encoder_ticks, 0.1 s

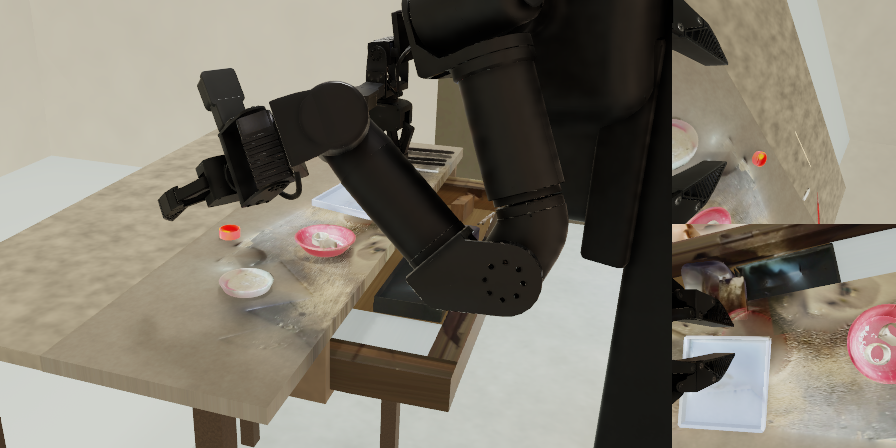R joints -71 -40 90 -126 16 75 82, 368 -112 56, 0 0 -100, 98 19 0, 32. L joints 20 7 29 -154 -14 69 -57, 372 325 135, 78 -24 -57, -28 -96 2, 103. Camera -451 999 542, 60 -71 -38, -76 -65 1
1242,1590,3067,610,2229,2897,2982,32,2276,2127,2374,299,1883,2833,1400,103

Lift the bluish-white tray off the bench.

1244,1582,3060,610,2227,2905,2981,32,2276,2127,2374,299,1883,2833,1400,103
